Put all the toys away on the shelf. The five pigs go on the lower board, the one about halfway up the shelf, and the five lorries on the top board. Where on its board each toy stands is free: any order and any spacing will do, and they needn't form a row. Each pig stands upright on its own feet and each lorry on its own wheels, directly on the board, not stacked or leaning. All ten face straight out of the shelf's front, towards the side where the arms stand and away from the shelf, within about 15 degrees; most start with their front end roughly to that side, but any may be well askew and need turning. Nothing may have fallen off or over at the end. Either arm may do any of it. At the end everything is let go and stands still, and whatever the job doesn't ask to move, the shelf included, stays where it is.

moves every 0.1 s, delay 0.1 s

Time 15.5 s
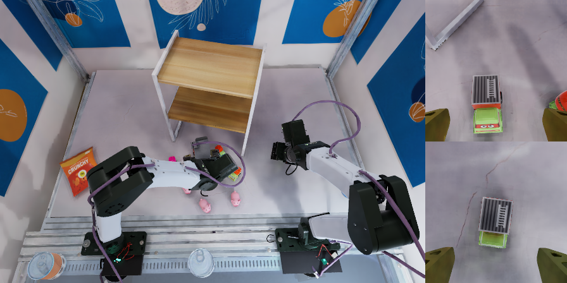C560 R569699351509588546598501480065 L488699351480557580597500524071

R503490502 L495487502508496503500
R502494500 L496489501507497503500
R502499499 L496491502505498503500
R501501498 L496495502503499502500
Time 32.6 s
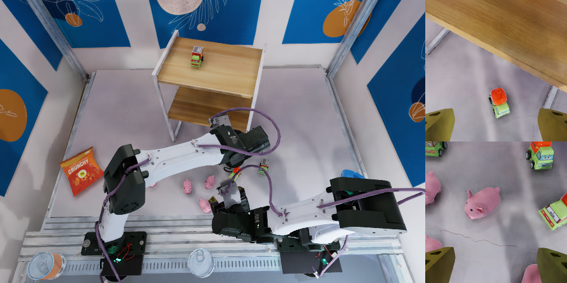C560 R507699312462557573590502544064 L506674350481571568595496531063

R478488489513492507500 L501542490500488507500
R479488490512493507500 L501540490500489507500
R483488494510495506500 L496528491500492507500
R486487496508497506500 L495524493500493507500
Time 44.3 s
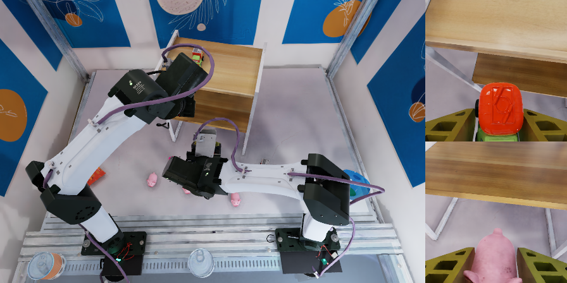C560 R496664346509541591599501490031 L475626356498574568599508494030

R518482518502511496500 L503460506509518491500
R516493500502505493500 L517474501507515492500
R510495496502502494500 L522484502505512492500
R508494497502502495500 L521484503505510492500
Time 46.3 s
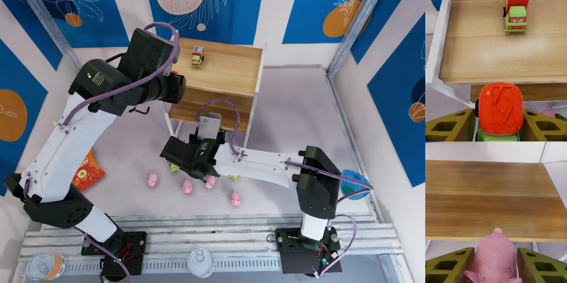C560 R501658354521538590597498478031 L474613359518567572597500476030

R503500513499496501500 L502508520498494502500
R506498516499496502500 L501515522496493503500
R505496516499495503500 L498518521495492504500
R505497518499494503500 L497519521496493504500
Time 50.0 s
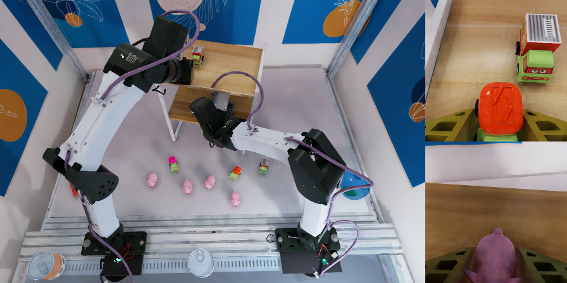C560 R508664385515539591599499485031 L478621378512568572599500484030

hold
hold
L499499499
R501500499500500500533 L499499499500500500528
R501501499500500500533 L499498499500500500528
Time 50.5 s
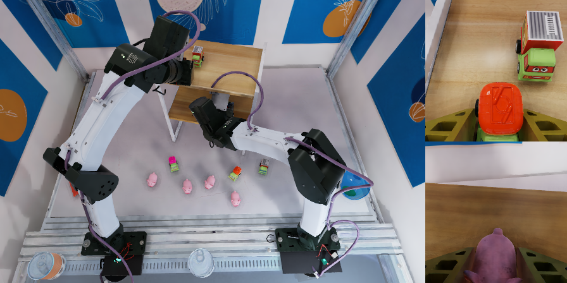C560 R508664385515539591599499485038 L478621378511569572599501484036

R501501499500500500520 L499497499501500500517
L499497499
L500497499
L500497499
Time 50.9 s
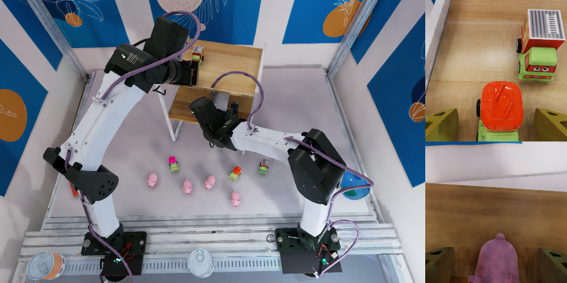C560 R508664385515539591599499485064 L478621378511569572599501484057

R501500492 L497492492
R500498485 L495487485
R498498473 L492483473
R499495463 L488481463
R497492453 L489487460
R499489451 L492496462498499502500
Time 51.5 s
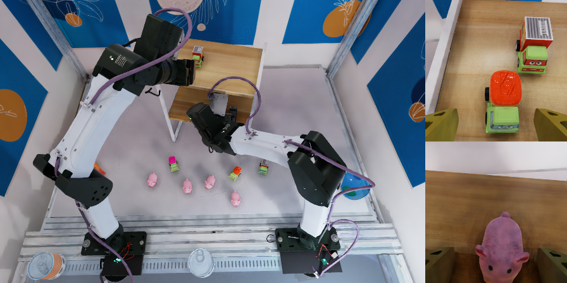C560 R506666379513540591599499487064 L476615373514566574599499483057

R502491451501504499500 L498507470496499503500
R505494451500504498500 L501515477496498504500
R512495450499502497500 L507519481496498505500
R519493450497500497500 L510521482497497504500
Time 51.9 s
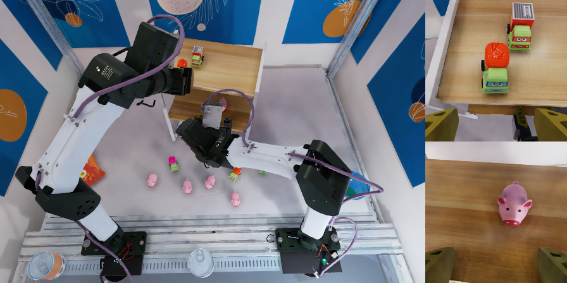C560 R501664366510540591599501489064 L476614364515566573598499481057

R528489453495498498500 L513520485499497503500
R532487456494496498500 L515520487501497502500
R538489460492494497500 L518519491503497501500
R539493462490491497500 L521520493504497500500
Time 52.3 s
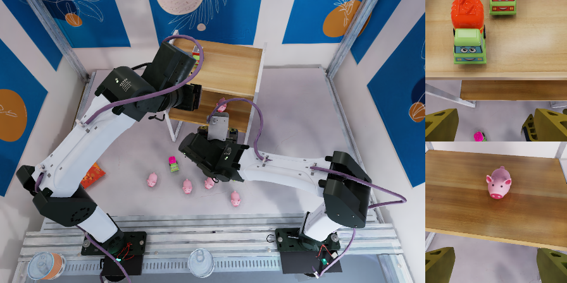C560 R506660353506542590600502493064 L481623358513570570598503479057

R541497468488490496500 L522520494504496499500
R542499473487488495500 L523521494505496499500
R544502479487487494500 L523521495505496499500
R547505484487487492500 L523522495506497499500
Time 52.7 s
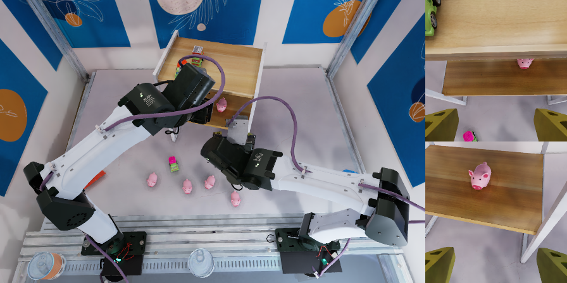C560 R517654345497548587600505501064 L489632355512570570597505478057

R548507487487486492500 L523522495506497498500
R545508488488485492500 L525524494506497498500
R542509488489484492500 L526524494507497498500
R538510487489483492500 L527525494507497498500
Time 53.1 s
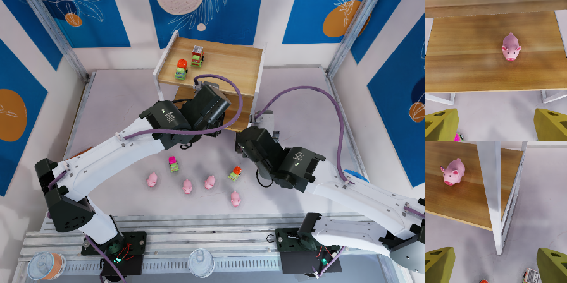C560 R532652345491555583600505508064 L496641352513568572597506477057

R533512488490483493500 L528528494506497499500
R529513487491483493500 L529531495506497499500
R524514487492483494500 L531536495506497500500
R520513487492482495500 L531541495505497501500
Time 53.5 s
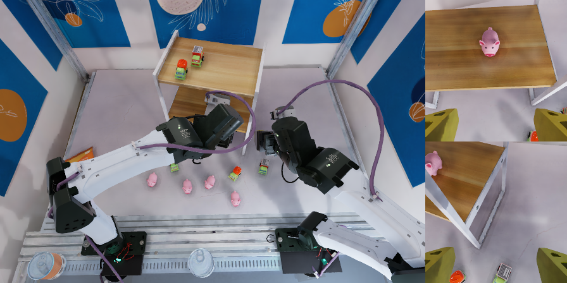C560 R546651346487559580599502515064 L504648349516564575597504476057

R517513488493483496500 L531540495505497501500
R514513488494483497500 L531538495506498500500
R510512487495483498500 L531537494506498500500
R509511487496483499500 L530538493506498500500
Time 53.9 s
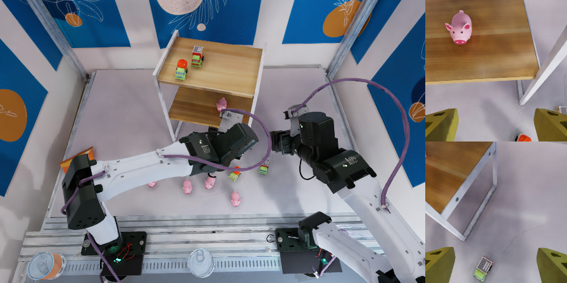C560 R555652346483562577598500521064 L514658347517562577597505474057

R507509488497483500500 L531539493506498499500
R506509488497483501500 L530540493507498499500
R504509487498483501500 L529541494507499499500
R503509487498483501500 L530540494507499499500
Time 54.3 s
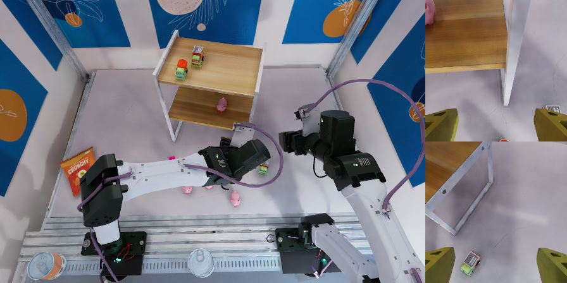C560 R562652346479563575596499528064 L523668344520558579596504473057

R502509486499484502500 L529541494506499499500
R502508486499484502500 L529541494506499499500
R502509486500484503500 L528542494506499499500
R501509487500484504500 L527540494507499499500
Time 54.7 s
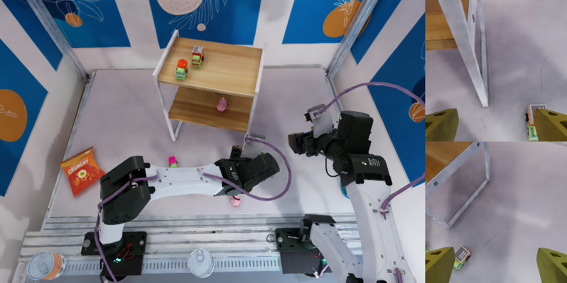C560 R569653346474562574594498534064 L532678343523554581596502471057

R495509488499486504500 L519530495506499500500
R492508487499486504500 L517526495506499500500
R491509487499487504500 L515522496506500499500
R495509488499489505500 L515524496505500500500
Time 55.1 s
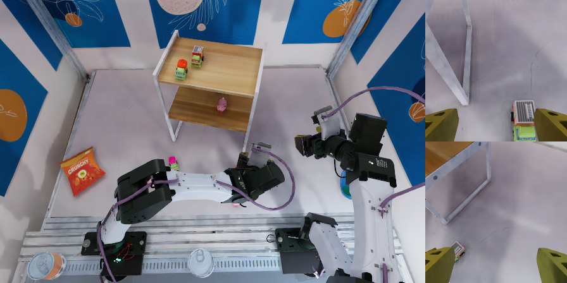C560 R572653345469560574591497540064 L539686341526550582595500470057

R494508488499490505500 L513526495505500502500
R492509489499490505500 L510526495504500503500
R490508489499491505500 L509522495504500503500
R490508489499491506500 L508519495504499503500
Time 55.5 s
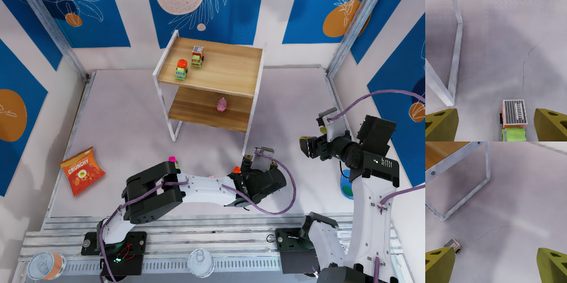C560 R575653344467559574590496543064 L542691341528548583595499469057

R490508489498492506500 L508518495504499503500
R490508490498493506500 L508518495503499503500
R489508490498493506500 L509518495503500503500
R489507490498493506500 L508514496503499502500
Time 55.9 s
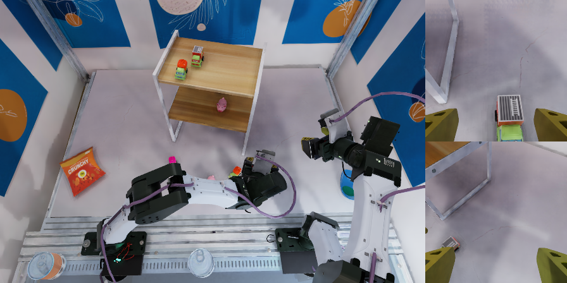C560 R576653344465558574589495546064 L544694340528547584595499468057

R489507490497494506500 L507511497503499502500
R488507490497494506500 L506508497503499502500
R487506490497495506500 L505508497503499502500
R487505491498495506500 L504508497503499503500
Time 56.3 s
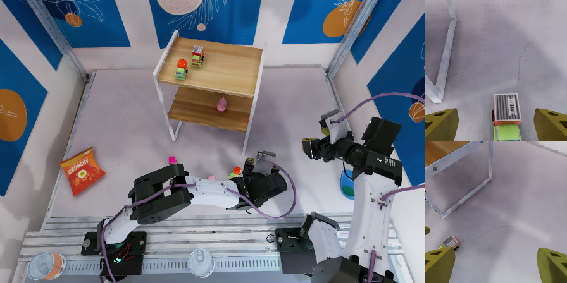C560 R577654344464558573588496547064 L544695340529546584595499468057

R488505491497495506500 L504509497502499503500
R490506492497496505500 L502509497502499503500
R493503494498497504500 L500506498
R496502497 L499502500
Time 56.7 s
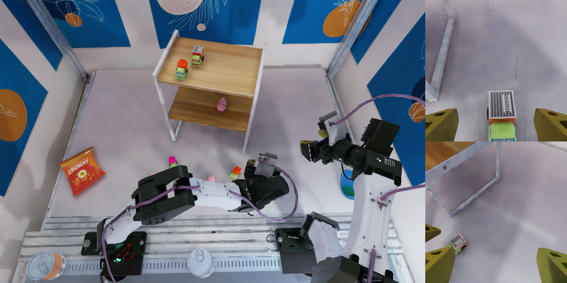C560 R574655342459558571587500550064 L546697339528545585595501468057

R498501499
hold
hold
hold
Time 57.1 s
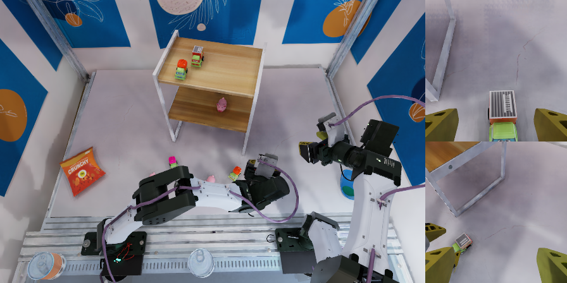C560 R573656341457557570586502551064 L546697340527544585595501469057

L499502500
L499502500
hold
L499502500
L499502500
L502511503499500501506
L504518505499500501506
L505521507
L505518507
L507510506
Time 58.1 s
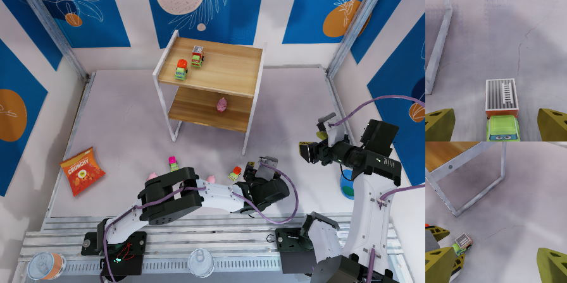C560 R573656341457557570586502551064 L546703340526546585595505469063

L508504507500499496500
L507502507500499496500
L506504508500499496500
L504505508500499497500
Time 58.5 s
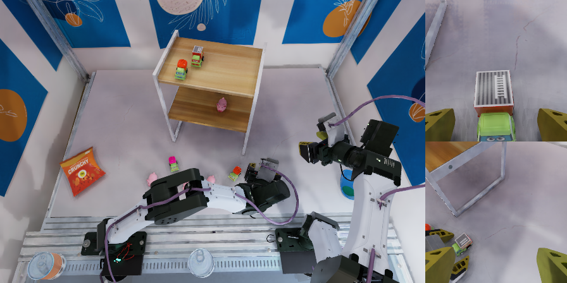C560 R573656341457557570586502551064 L548707340526546585595505469063

L503506508500499497500
L502503508500499497500
L502499507500499497500
L502498507
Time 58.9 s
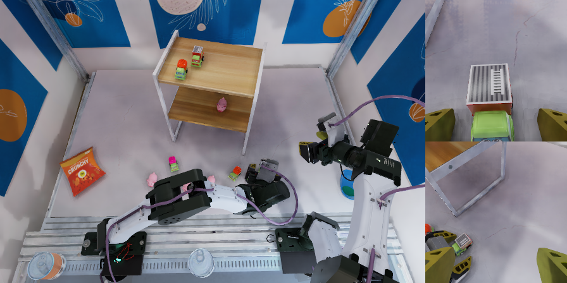C560 R573656341457557570586502551064 L548709341526545585595504469063

L502498506
L501498506
L500498506
L500499505
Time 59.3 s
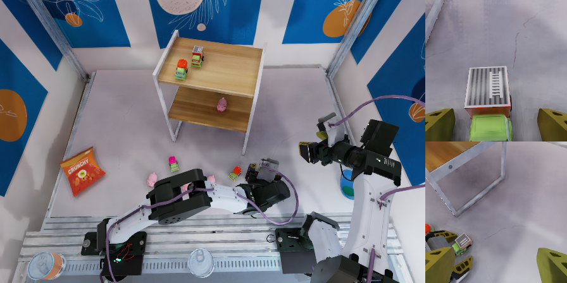C560 R573656341457557570586502551064 L548709341526545585595504469063

L501499503
L502499501
L502500499
L502501499
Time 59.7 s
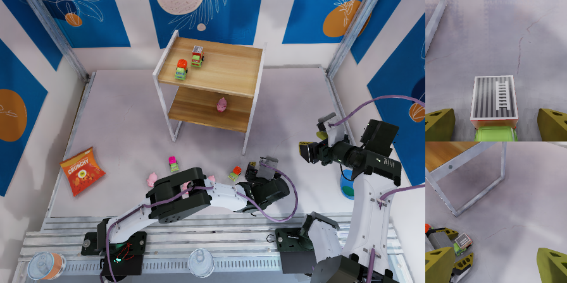C560 R573656341457557570586502551064 L548708343526544586595503470063

L501501499
L501501498
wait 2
L500501499499501500495
L500501499500500500495
L500500499500500500490
L499500500500500500490
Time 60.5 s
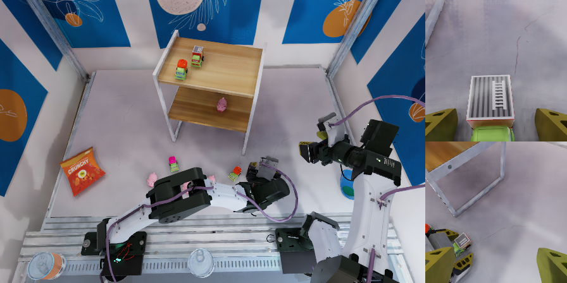C560 R574656342457557570586502551064 L549708342526545585595502470057

L499500500500500500490
L499500500500500500490
L499500500500500500490
L499500500500500500490
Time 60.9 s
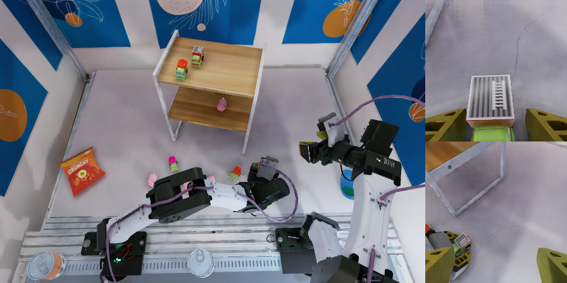C560 R574656342457557570586502551064 L549708342526545585595502470042

L499500500500500500490
L499500500500500500490
L499500500500500500490
L499500500500500500490
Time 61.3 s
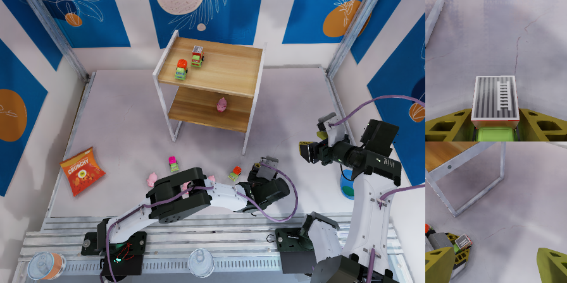C560 R574656342457557570586502551064 L549708342526545585595502470031

L499500500500500500495
L499501499500500500495
R497500500499502499500 L499496499500500501495
R493501500497504498500 L498490498500500501505
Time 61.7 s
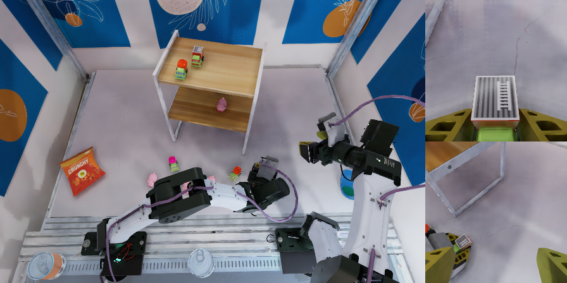C560 R574656342458558570586502551064 L549708342527545585595502470031

R491501500496506497500 L497480494
R491500500497508497500 L496470491
R494501500497510497500 L489458489
R495502500496512497500 L483445489499498500500
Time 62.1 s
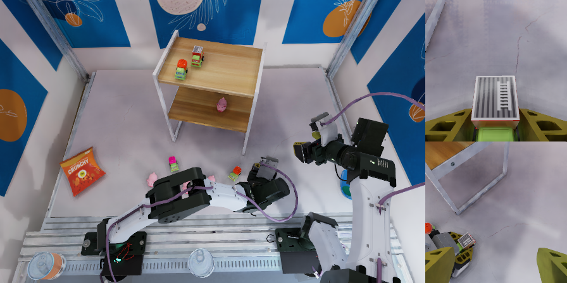C560 R569657341461561568587501550064 L548707342526545585595503470031

R498501501497511498500 L484448489
R498501501498511498500 L479451492499497500500
R498502500499511498500 L470459494498497503500
R494502500499510498500 L462464495497496506500
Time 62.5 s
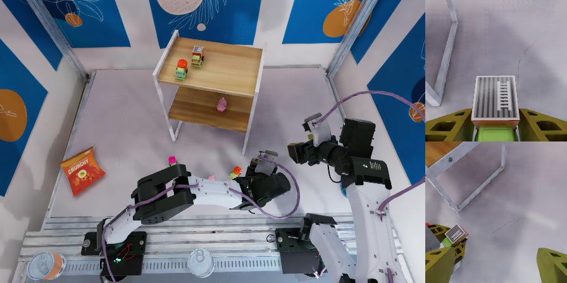C560 R566658341467566568590500544064 L545694341526545585596500470031

R494502500499510498500 L459461499497496505500
R494502501499511499500 L459458501497496504500
R494503500500511499500 L457459504496495504500
R498500501501510499500 L465470504497496503500
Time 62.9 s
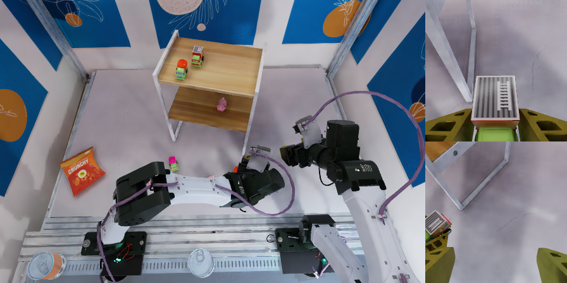C560 R561661339470569566591500541064 L536684340523548584596502472031

R498499501502510499500 L465473504496496504500
R496499502502510500500 L462475503496497505500
R490502500502509500500 L458470504495497505500
R495500501502508500500 L464472503497497503500
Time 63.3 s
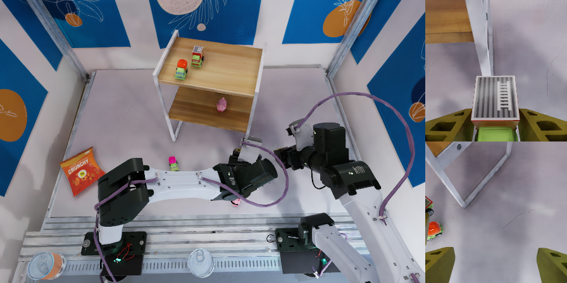C560 R558663338474571566593499538064 L527676342519551584597503476031

R494500502502509501500 L465469504497498503500
R491500502503510501500 L465470504497498504500
R485504501502509501500 L460469505496498505500
R491502502503508501500 L467474503497498504500
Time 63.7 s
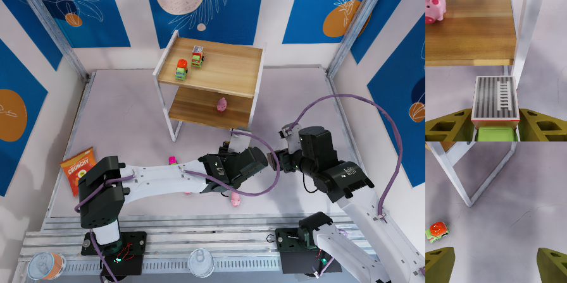C560 R553665336475572565593499536064 L519668344517553583598502478031

R491502504503511501500 L468470503498499504500
R485504503503511501500 L469467504498500504500
R482505502503509501500 L470467505498500504500
R479507502503510501500 L469458507
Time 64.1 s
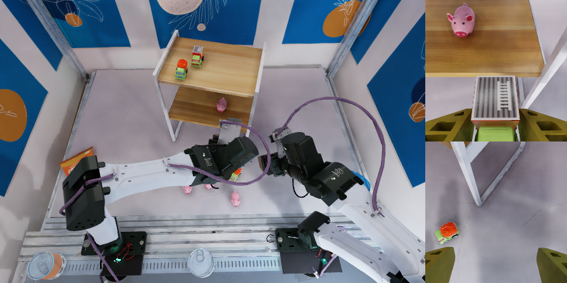C560 R546668334477572565594499535064 L511662347514555582598503481031

R477507502504512502500 L472451507
R470507500505512502500 L474448506
R468509499506512503500 L475448505501501500500
R470507500507513503500 L478452502
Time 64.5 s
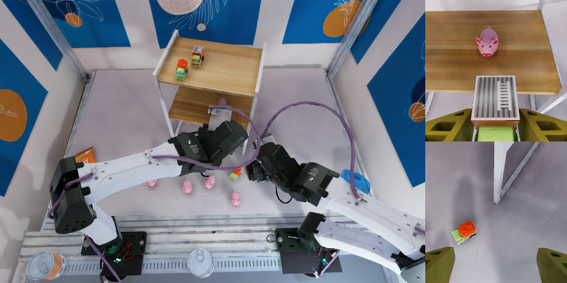C560 R535673332479574564594498533064 L505652351513555582598503482031

R470505501508514504500 L480456499
R469503502509513504500 L483459497501502501500
R466500502509513505500 L485460496
R462495503511512506500 L486461495502502500500
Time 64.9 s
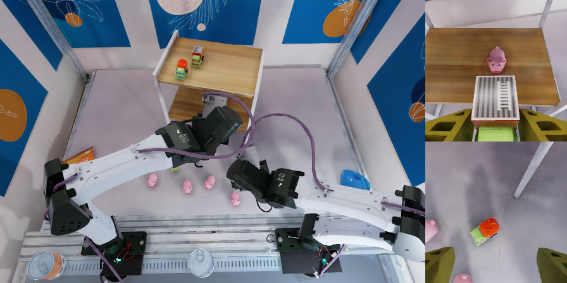C560 R525681328485574566596494529064 L502642352514555583598503482031

R459492503511511508500 L488460496503502500500
R459493502512511508500 L488462495503502500500
R461496501511510507500 L489463495503502500500
R460497500511510506500 L490463495503502500500
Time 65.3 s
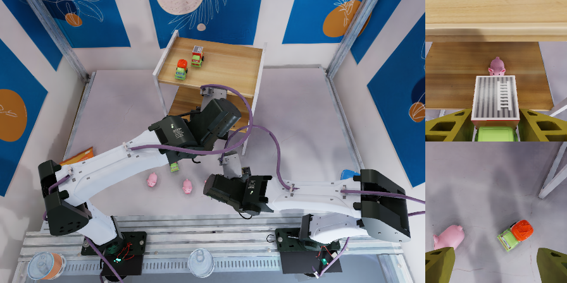C560 R512685325487570570597494524064 L502635352515553583598502480031

R461498499511509506500 L492463496503502500500
R461499498512509506500 L493464496503502500500
R462500497512508505500 L494467497503502500500
R462502497512508505500 L495473497503502501500
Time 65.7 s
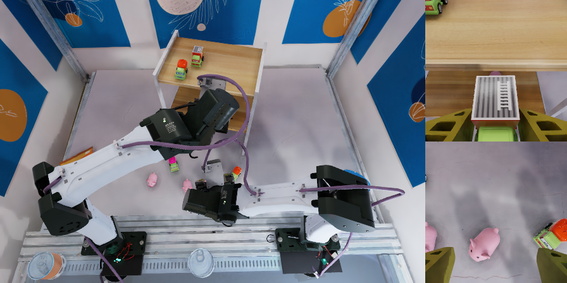C560 R499690322488566574598495520064 L502626352518550585598500479031

R464502497512507504500 L497477497502502502500
R476498500511506504500 L497483497502501503500
R481498500511506503500 L498484498502501503500
R483497500510505503500 L497488499501501503500
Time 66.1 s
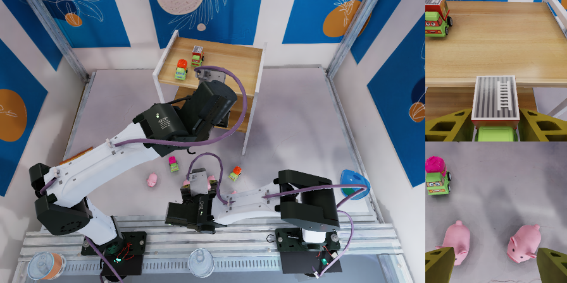C560 R488694320489562578599497517064 L502620353520547586598498478031

R481498499510504502500 L497487499501501503500
R485499499509504501500 L497487499502501503500
R488497500509504501500 L497488498502501503500
R490496501509503500500 L497490498501501503500
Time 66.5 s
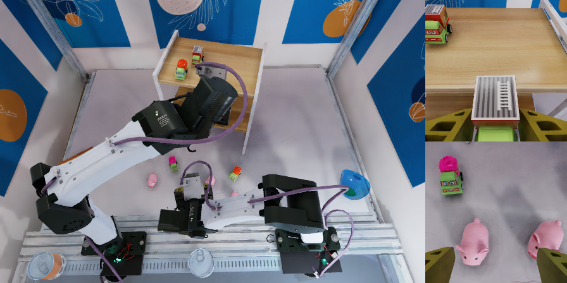C560 R483696318489558581599499515064 L503618353521546586597499477031

R493495501508503499500 L497490498
R494496501508503499500 L497490498
R493496502508503499500 L497491498
R494497501508502498500 L497491498501500503500
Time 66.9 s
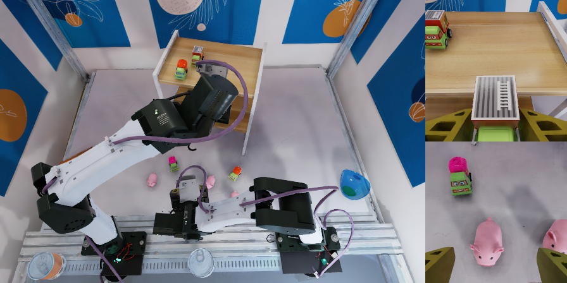C560 R479697317488556582599501513064 L503616353521545587597499477031

R496496502507502498500 L497492498
R499494502507502498500 L496494497
R500493503506502498500 L495494498
R500492503506502498500 L494494498
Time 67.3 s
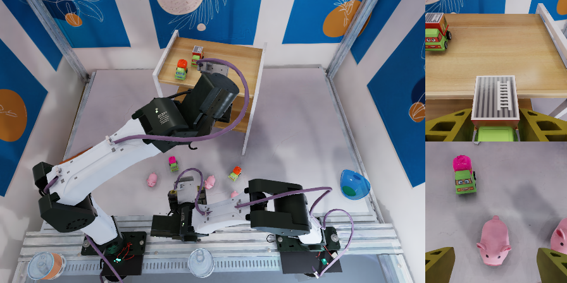C560 R478698317488555583599502513064 L504616353521545587597499477031

R501493503506502497500 L494494498
R501493503506502497500 L495495498
R504495502505501496500 L496496499
R506498501504501496500 L497498500
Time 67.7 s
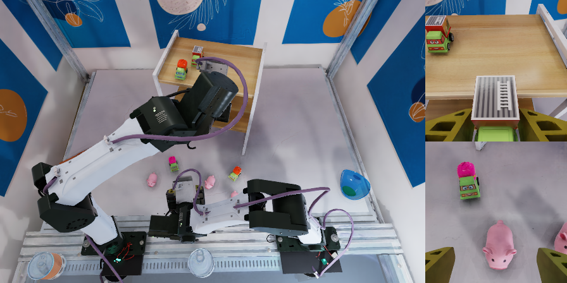C560 R476697317488553584599503512064 L503615353520546587597501477031

R505499501502500497500 L498498500
R503500501
hold
hold
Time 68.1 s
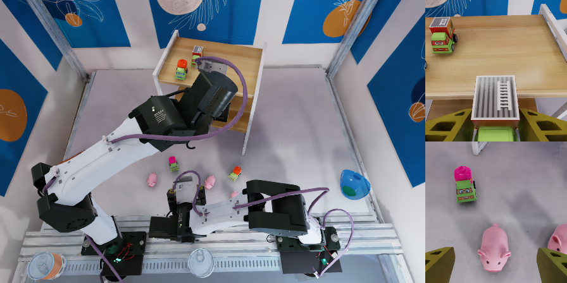C560 R477696318490551586599500511064 L502614353519545587597502477031

hold
R500507502 L503500506500499499500
R500512505500500499500 L505500512500498499500
R499518507 L507501520500497499500
R498521508 L508504524500496500500
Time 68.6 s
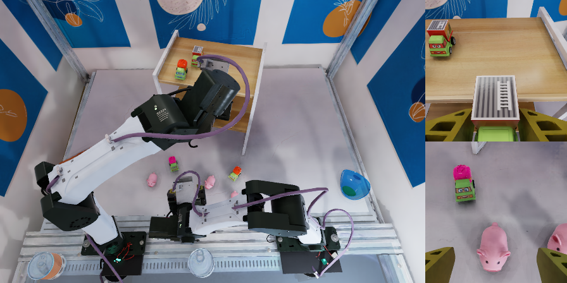C560 R478697318491551586599499512064 L504614354519545587597501478031

R497519508 L506506532500497500500
R498515509500501501500 L506506536
R498513509 L507506541
R498512508 L512504541
